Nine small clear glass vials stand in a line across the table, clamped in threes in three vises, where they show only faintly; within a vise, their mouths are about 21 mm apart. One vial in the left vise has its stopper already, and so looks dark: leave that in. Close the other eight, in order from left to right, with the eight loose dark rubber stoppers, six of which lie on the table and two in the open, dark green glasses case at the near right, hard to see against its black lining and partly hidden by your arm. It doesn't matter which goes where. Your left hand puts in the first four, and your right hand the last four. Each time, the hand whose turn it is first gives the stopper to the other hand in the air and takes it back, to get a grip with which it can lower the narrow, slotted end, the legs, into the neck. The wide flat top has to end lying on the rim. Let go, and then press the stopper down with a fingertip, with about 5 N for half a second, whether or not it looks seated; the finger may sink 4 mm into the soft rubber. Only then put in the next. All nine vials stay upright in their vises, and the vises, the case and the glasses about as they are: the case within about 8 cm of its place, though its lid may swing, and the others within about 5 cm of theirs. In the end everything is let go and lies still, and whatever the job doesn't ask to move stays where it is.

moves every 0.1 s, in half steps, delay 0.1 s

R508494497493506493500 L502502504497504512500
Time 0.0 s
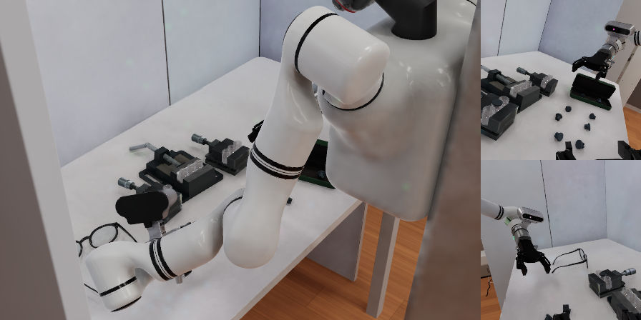C536 R512690531427534441440510579066e593639537 L490698479542541581590468470066e502641414

R517490496487512489500 L505506509496508522500
R540480486472522477460 L518512520490522543463
R554470479457534468460 L524520526482532563463
R567464474449542465471 L529518537479544570475
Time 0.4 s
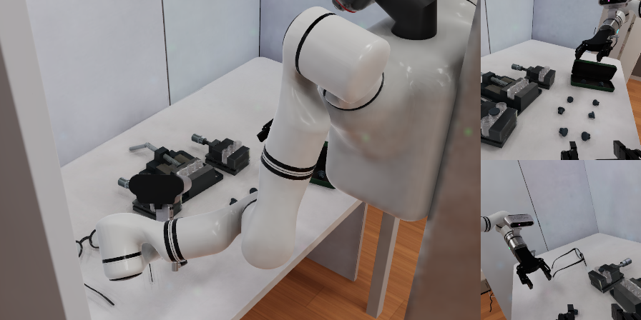C536 R517687530424535445454531583044e598642529 L491700481538557573591490461045e509643416

R571462473443544464490e569510408 L529522537475552572492e544506498
R569464475443542468500e570500420 L522520538473560570500e509500495
R566464480447540471500 L519522530470562565500
R548474485462530480500 L511522529466568561500
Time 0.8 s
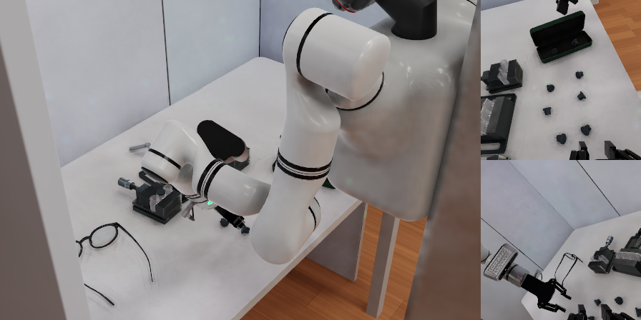C536 R530679525418535455492571569025e610644513 L497705488526585546565520426029e515645420

R529482489477520490500 L514518538465574555500
R515492493486510495500e538490486 L513522535463572545500e425470591
R504498498e542488502 L511526533462568537500e431456608
R506502505 L500522524471548525500
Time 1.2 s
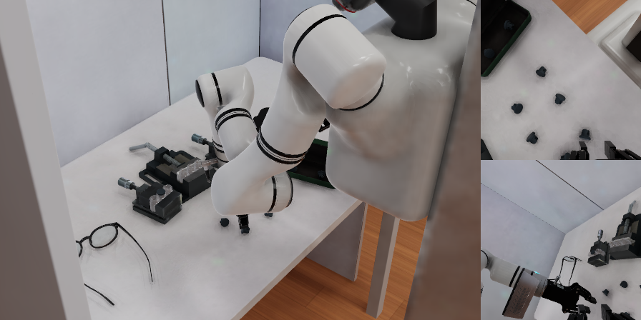C536 R535675522415534459505582557025e615643505 L501711494508599511512510401029e505641433

R504502502 L500514522485530513500
L503508510493514505500
Re531488509 L503500506
Re531488509 Le478488502
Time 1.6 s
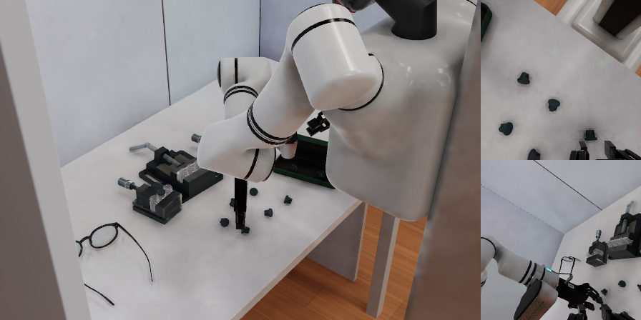C536 R536675522415534459505582557025e618642506 L501714496500600500494500400029e500636445

R506502505 Le478488500
L494500499
R498498498
L504500500
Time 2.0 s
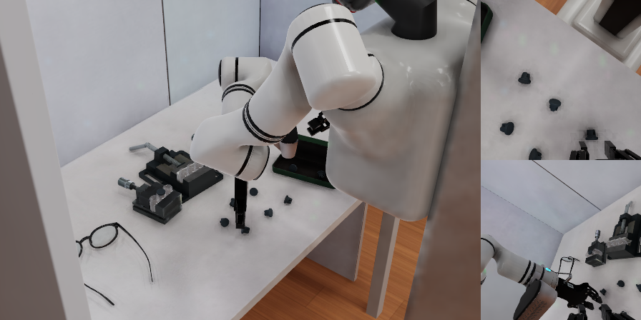C536 R536676523415534460506582557025e621641506 L501714497499600500493500400029e498635445

hold
hold
hold
hold
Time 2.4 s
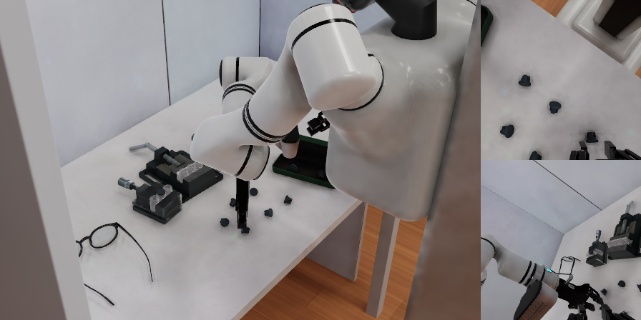C536 R536675523415534460506582557025e622641507 L502714497500600500493500400029e498635445

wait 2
L498508498
L498514498500498498500
L496524496
Re527488511 L496532498500496500500e480490498
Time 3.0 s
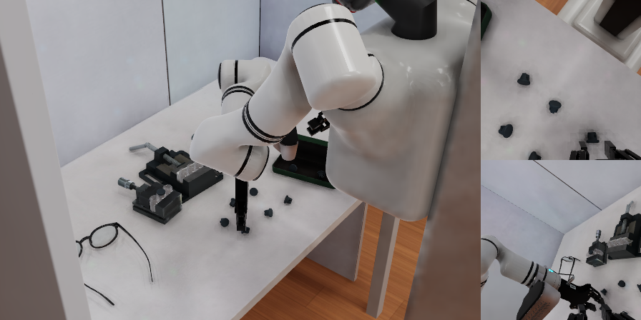C536 R536675523415534460506582557025e622641507 L501716496500600500494500400029e498635445

Re533486513 L500524498e474486499
R504504504 L496510502
L496504502500500500485
R498498498 L500502500500500500485
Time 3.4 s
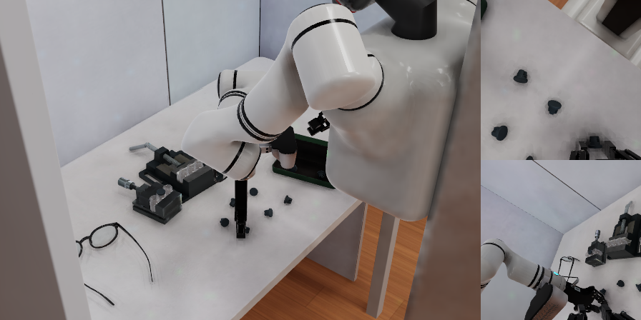C536 R536676523415534460506582557025e625639508 L501720496500600500495500400026e495633445

R498498498e523488510 L500500500500500500491e482488502
Re521488510 Le482488502
R500504500 L496490504502504500500
R492504495 L498484504502506498500
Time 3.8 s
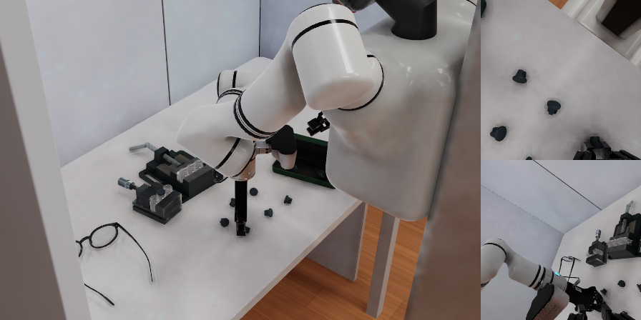C536 R536676523415534460506582557025e627638509 L501720496500600500495500400015e492631445

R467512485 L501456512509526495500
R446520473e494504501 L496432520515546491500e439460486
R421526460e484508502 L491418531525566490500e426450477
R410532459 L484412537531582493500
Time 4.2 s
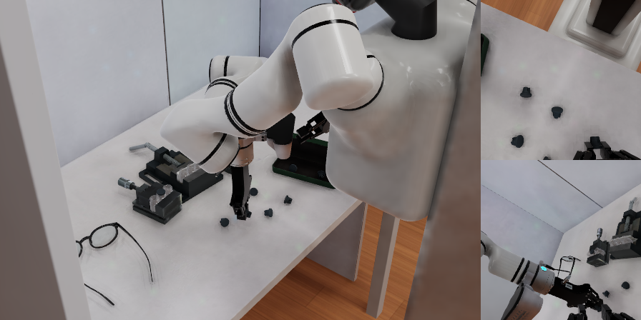C536 R528679519415535460506582557025e624640508 L502710500506599508469510406015e486628442

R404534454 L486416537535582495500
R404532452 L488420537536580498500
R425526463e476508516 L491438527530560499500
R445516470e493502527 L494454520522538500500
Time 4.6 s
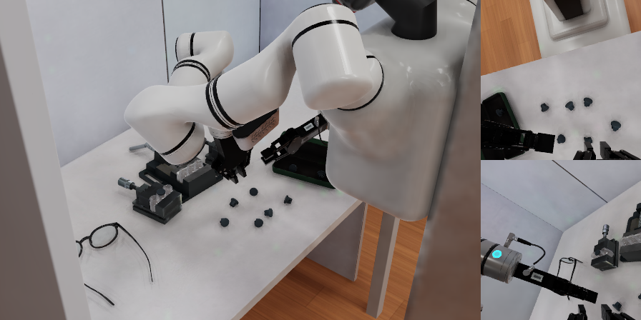C536 R510686511415534460506582557025e616643507 L499693508519595526422531446015e475619436

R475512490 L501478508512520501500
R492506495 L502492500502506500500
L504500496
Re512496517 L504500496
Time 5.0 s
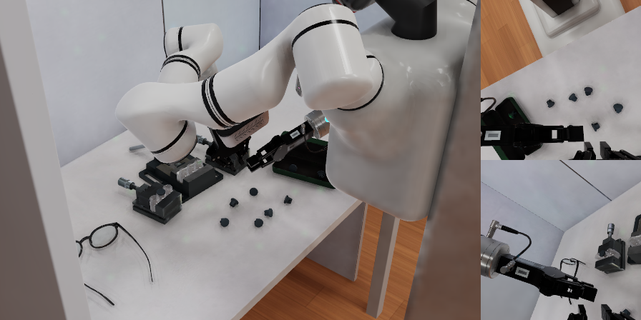C536 R505688508415534460506582557025e614643509 L499688510522593530415534460015e473617434

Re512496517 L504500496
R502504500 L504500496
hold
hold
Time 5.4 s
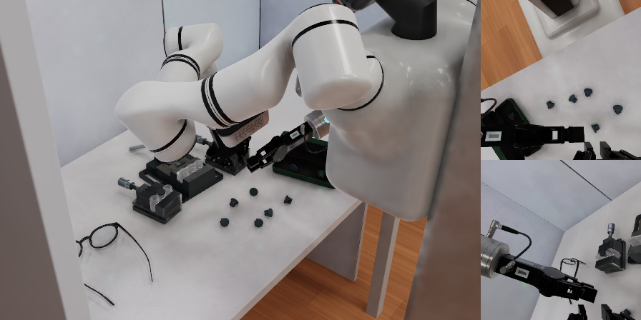C536 R505688508415534460506582557025e615643511 L499689510522593530415534460015e473617434

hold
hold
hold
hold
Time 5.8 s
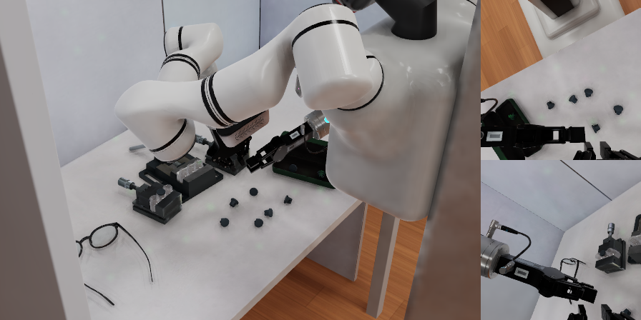C536 R505688508415534460506582557025e616643511 L499688510523593530415534460015e473617434

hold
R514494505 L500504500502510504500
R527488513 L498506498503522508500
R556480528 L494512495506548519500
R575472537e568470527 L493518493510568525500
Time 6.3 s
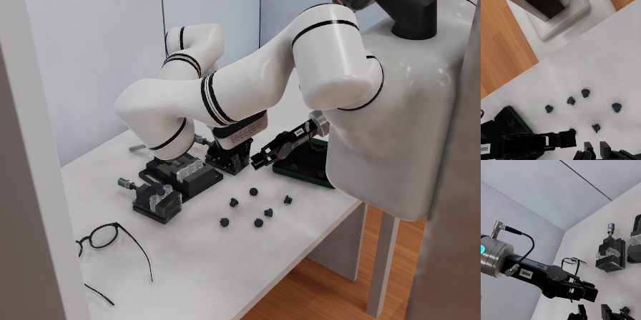C536 R509686509415534459505582557025e619642512 L499689510522593528408530473015e472616435

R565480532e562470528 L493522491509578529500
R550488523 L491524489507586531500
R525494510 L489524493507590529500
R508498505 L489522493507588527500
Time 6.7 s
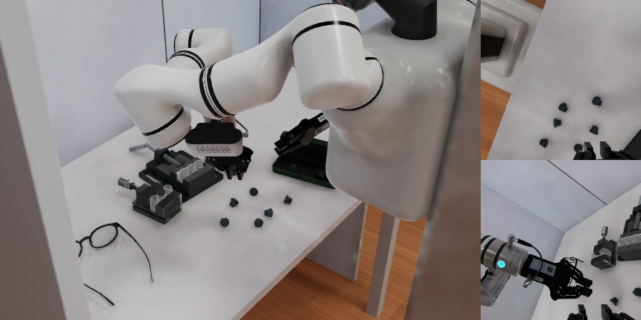C536 R519682515415534459506582557025e628637516 L498694507518596522407509535015e471613438

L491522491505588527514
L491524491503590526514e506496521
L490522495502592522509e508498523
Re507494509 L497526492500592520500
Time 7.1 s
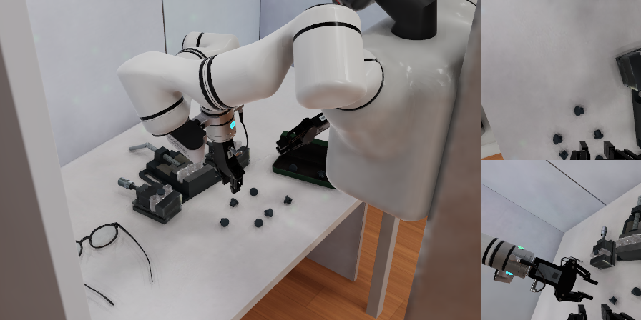C536 R520682515415534460506582557025e629637516 L495699505512598516451492587027e471610442

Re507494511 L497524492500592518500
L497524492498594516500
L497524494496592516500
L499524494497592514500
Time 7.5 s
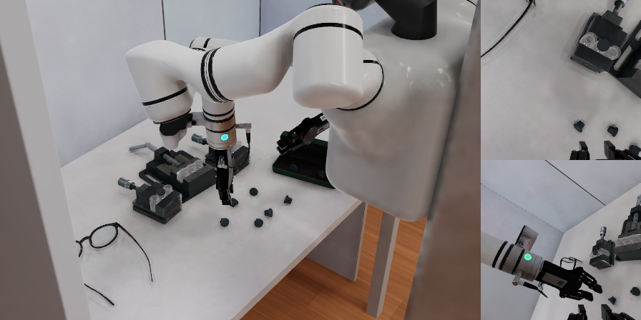C536 R520682515415534460506582557025e630636517 L494704503506599508522490597028e473608447

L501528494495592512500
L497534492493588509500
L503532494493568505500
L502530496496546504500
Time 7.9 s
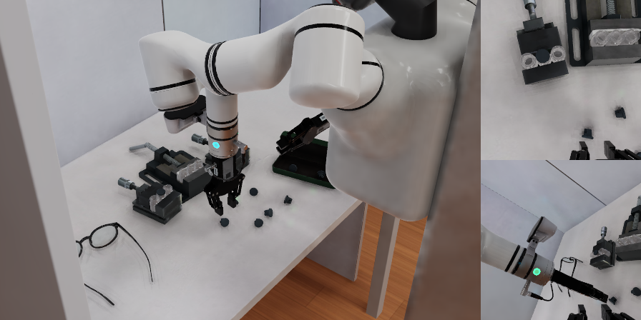C536 R520682515415534460506582557025e630636517 L493710501501600502578498562028e475608453

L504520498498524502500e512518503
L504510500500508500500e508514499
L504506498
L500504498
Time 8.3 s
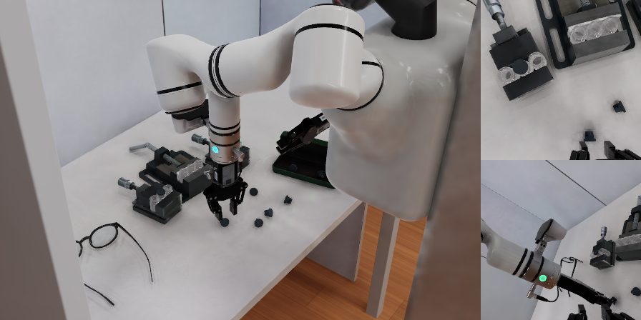C536 R520682515415534460506582557025e630636517 L493714501500600500587500549028e477610454

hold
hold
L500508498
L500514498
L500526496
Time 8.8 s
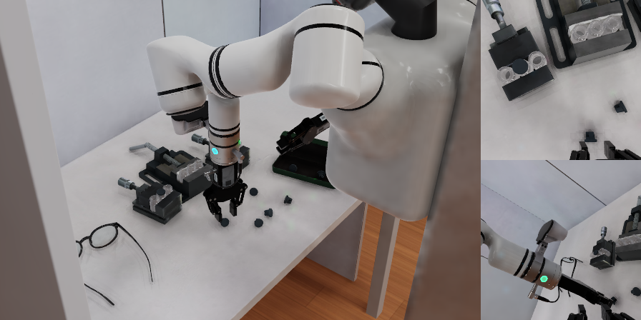C536 R520682515415534460506582557025e630636517 L493715501500600501587500549028e477610454

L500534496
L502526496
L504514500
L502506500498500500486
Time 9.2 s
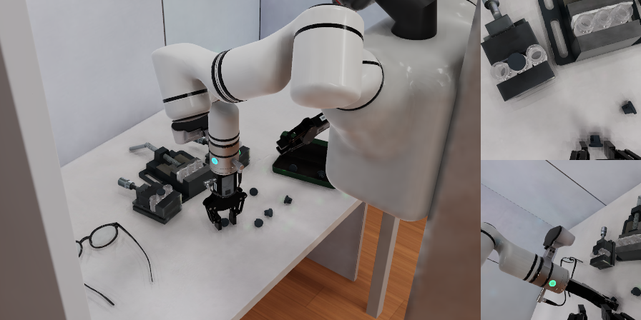C536 R520682515415534460506582557025e630636517 L493720501500600500587500549028e479613454

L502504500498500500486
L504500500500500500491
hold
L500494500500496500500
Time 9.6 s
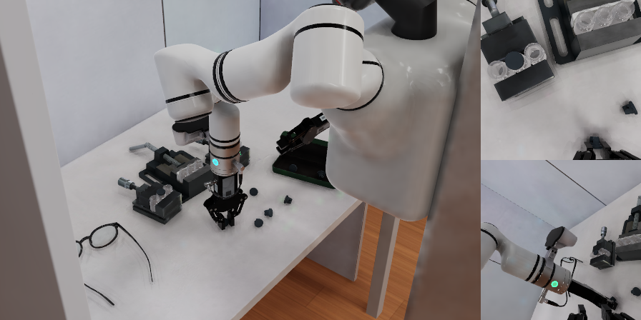C536 R520682515415534460506582557025e630636517 L493720501500600500587500549015e480613454

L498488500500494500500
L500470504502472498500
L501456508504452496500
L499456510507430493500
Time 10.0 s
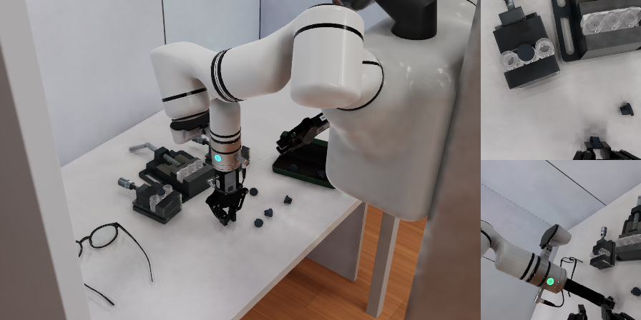C536 R520682515415534460506582557025e630636517 L494716501502600501579498562015e478612453

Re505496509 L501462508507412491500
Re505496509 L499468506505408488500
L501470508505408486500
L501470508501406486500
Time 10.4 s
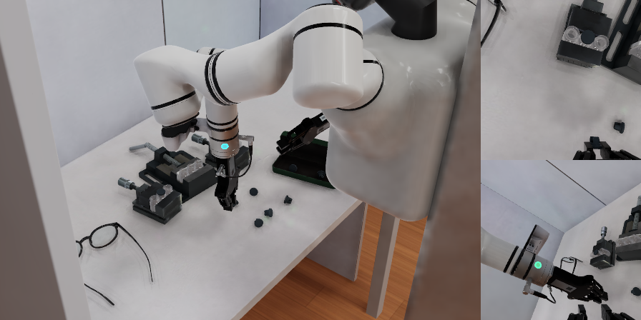C536 R520682515415534460506582557025e630636518 L495708503507599508524490597015e475612448

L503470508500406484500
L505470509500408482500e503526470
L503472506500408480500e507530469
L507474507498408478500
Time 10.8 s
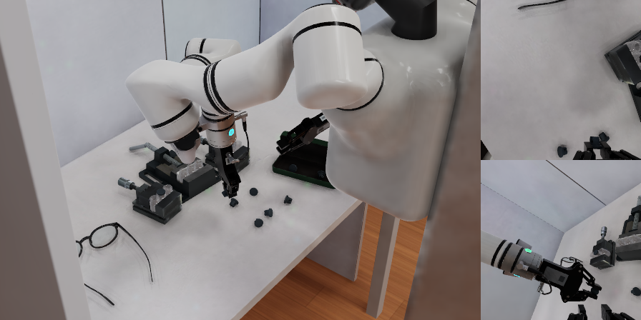C536 R520682515415534460506582557025e630636518 L495702506511598515453492588015e474615443

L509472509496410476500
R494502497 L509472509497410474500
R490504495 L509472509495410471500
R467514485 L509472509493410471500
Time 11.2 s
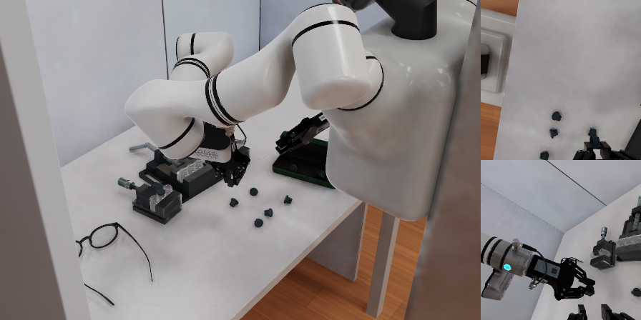C536 R519682515415534460506582557025e629636518 L497696508517596522407508536015e475619438

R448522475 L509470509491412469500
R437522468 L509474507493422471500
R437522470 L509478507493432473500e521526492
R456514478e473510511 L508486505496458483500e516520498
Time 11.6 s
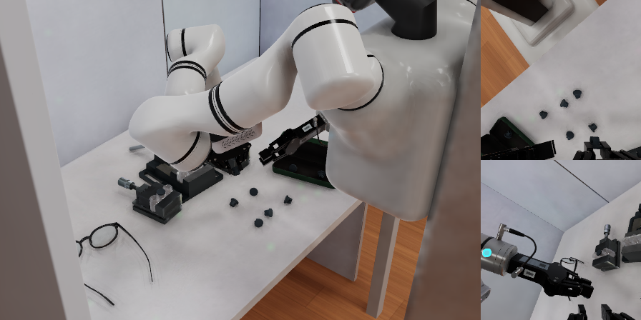C536 R510686510415535460506582558025e624639518 L498690510521593529408529473015e478623435

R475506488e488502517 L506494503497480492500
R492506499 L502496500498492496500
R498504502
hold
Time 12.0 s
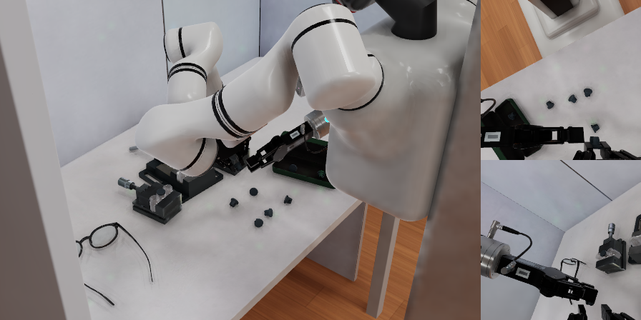C536 R505688508415534460506582557025e620641519 L499689510522593530415534460015e479625435

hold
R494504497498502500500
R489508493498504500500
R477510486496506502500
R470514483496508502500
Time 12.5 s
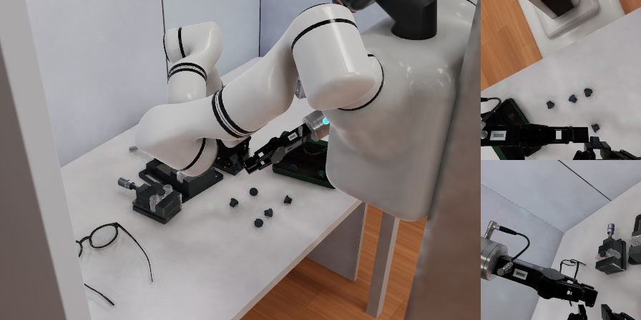C536 R503689507414534461506582557025e619641519 L499688510523593530415534460015e479625435

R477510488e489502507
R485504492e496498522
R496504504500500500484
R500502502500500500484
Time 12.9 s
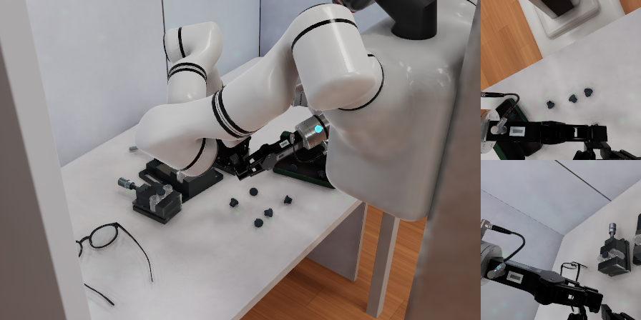C536 R499690505413532463507583555022e617642519 L499688510523593530415534460015e479625435

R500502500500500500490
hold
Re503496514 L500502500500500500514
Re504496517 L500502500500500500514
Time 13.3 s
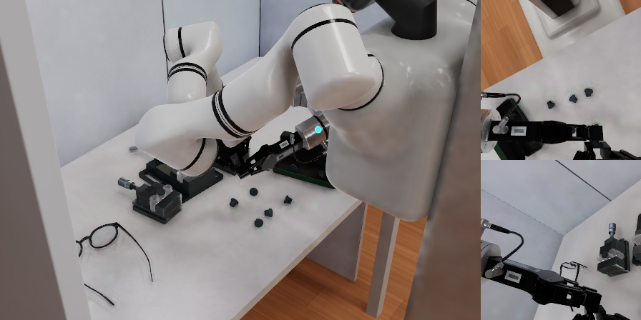C536 R499691505413532463507583555009e617642519 L499688510523593530415534460017e479625435

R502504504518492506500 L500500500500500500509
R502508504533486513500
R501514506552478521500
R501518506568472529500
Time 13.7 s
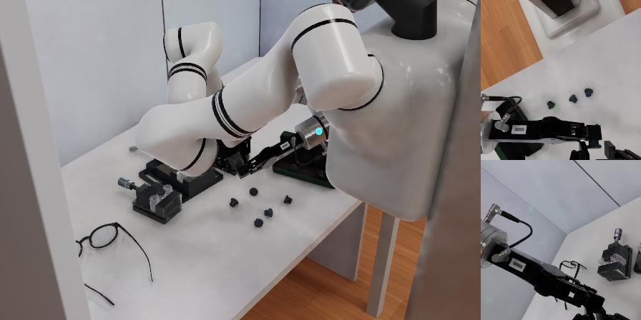C536 R499692506414533462497571570008e616642521 L499688510523593530415534459028e479625435

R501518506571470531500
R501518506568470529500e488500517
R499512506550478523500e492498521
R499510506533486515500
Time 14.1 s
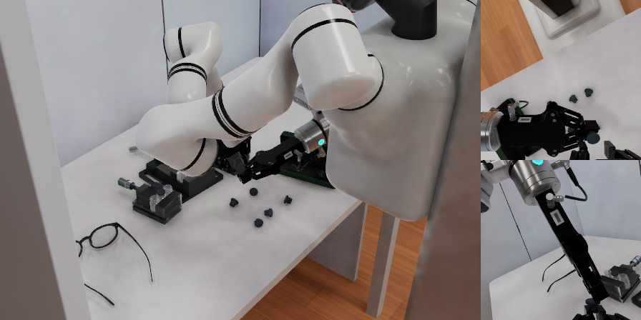C536 R500696508415534461467524591008e614642521 L499688510523593530415534459028e479625435

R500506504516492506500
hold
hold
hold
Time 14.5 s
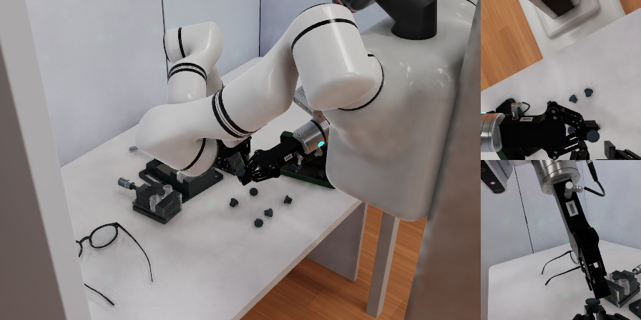C536 R500697508415534460462514591008e613642523 L499688510523593530415534459028e479625435

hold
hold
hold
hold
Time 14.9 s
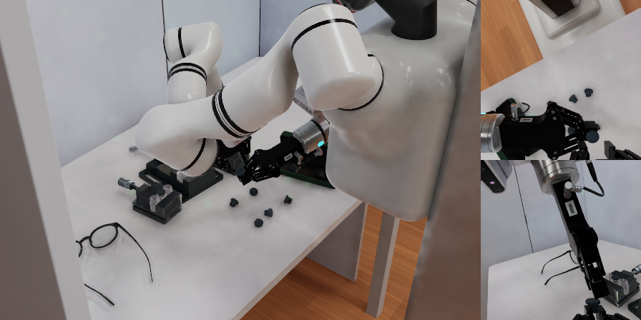C536 R500697508415534460462513592008e613642523 L499688510523593530415534460028e480625435

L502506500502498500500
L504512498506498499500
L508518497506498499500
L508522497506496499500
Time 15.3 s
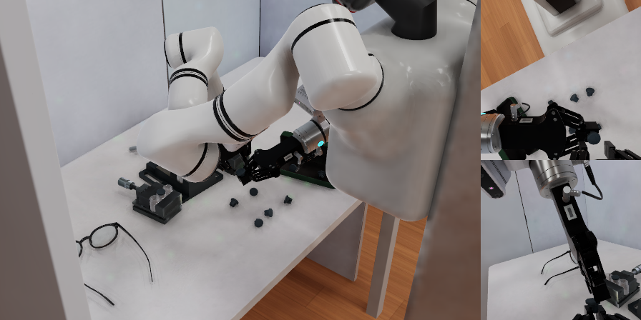C536 R500697508415534460462513592008e613642523 L499690510523592533416535460028e480626433

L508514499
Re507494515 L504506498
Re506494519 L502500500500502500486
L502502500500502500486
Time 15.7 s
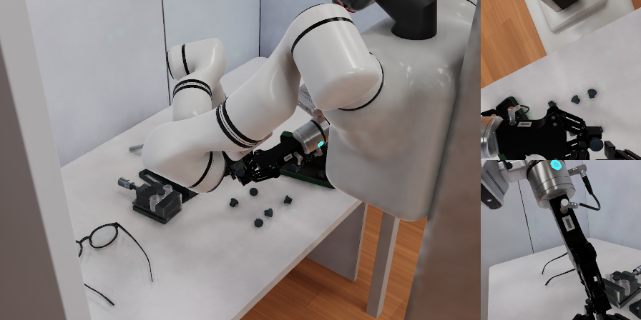C536 R500696508415534460462513591008e613642524 L500692510523591535416537459026e482629430

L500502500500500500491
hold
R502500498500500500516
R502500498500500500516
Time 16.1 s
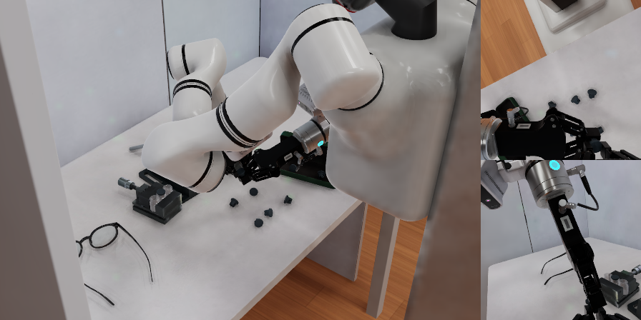C536 R500696508415534460462513591011e614641525 L500692510523591535416537460016e482629430

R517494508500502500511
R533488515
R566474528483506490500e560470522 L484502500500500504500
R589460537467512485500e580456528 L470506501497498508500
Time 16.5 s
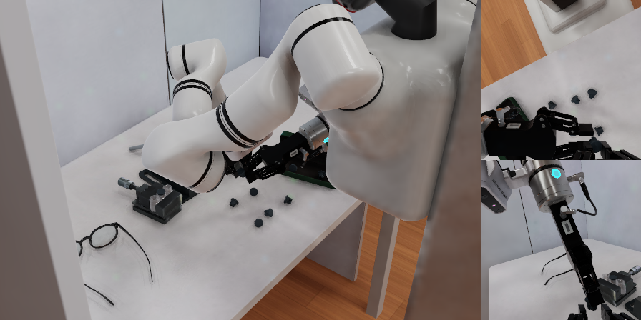C536 R504694510415534460463516592024e619639526 L500692510523591535416536460016e482628431

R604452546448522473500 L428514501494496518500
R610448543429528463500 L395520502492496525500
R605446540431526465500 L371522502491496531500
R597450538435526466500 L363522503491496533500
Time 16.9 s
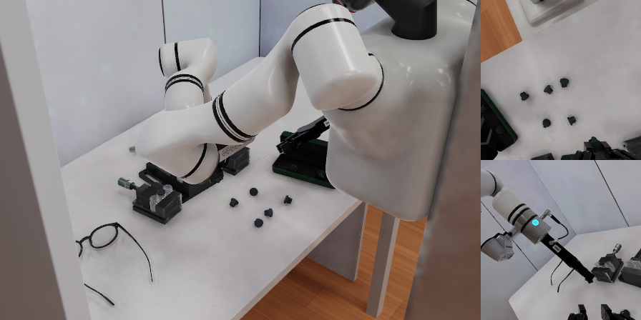C536 R524682518415533459486560579024e635628531 L485696510510595531413523456016e480625433

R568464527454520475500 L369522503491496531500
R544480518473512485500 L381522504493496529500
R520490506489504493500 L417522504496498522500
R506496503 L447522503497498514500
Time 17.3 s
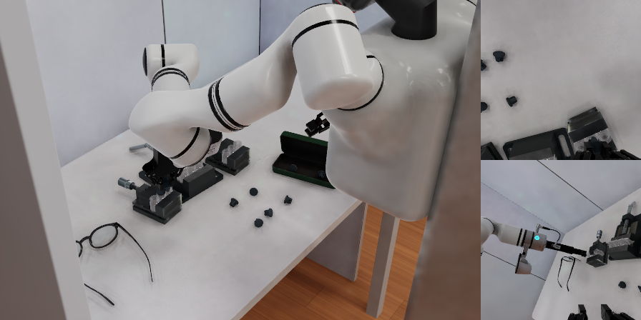C536 R536676523415534460505581558024e644618533 L460702510489596525412502453016e477621438

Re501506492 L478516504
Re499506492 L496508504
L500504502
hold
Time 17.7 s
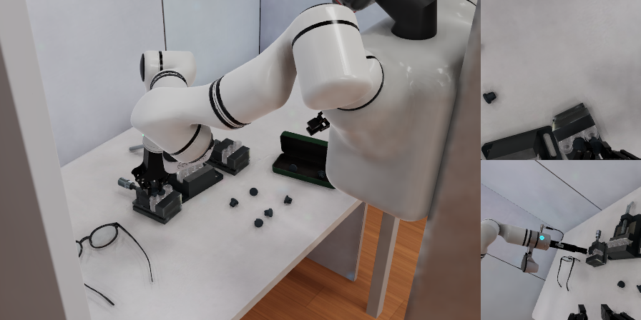C536 R536675523415535460505581558024e645618533 L455705510485596524412498452016e478621439

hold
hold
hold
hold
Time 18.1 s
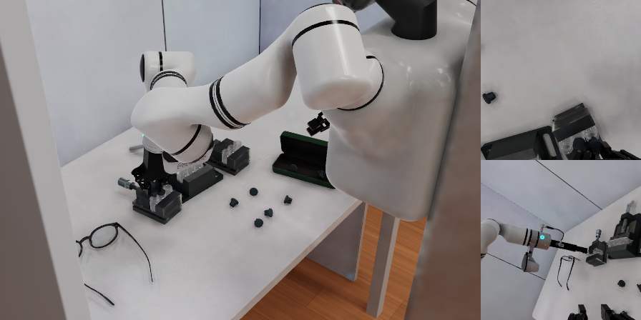C536 R536676523415535459506581558024e645618533 L455705510485596524412498452016e478621439

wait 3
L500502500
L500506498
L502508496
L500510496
